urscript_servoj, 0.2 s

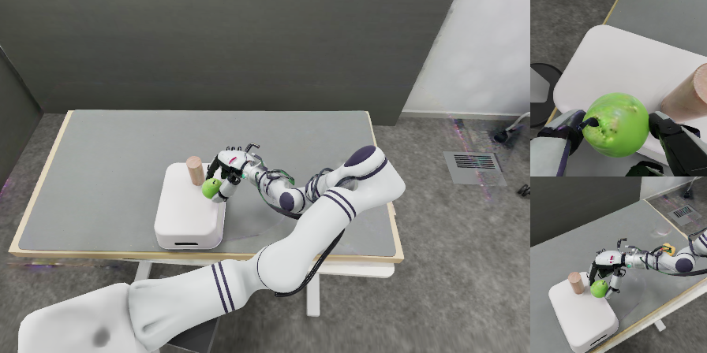R joints -69 25 -72 119 -57 -43 178, 284 247 155, -33 51 -79, 83 56 1, 56, tips 29 29 154, 30 112 160, 2 70 89, -17 70 84, -36 71 81. Camera -200 -18 1003, 55 12 -83, 22 -98 0
servoj([-1.2036, 0.4432, -1.2576, 2.0744, -0.9897, -0.7556, 3.1007])
rq_move(106)
set_thumb([0.029, 0.029, 0.154])
set_index([0.030, 0.112, 0.160])
set_middle([0.002, 0.070, 0.089])
set_ring([-0.017, 0.070, 0.084])
set_little([-0.036, 0.071, 0.081])

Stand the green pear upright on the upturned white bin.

servoj([-1.3191, 0.5774, -1.1815, 2.1483, -0.9201, -0.8651, 3.0206])
rq_move(223)
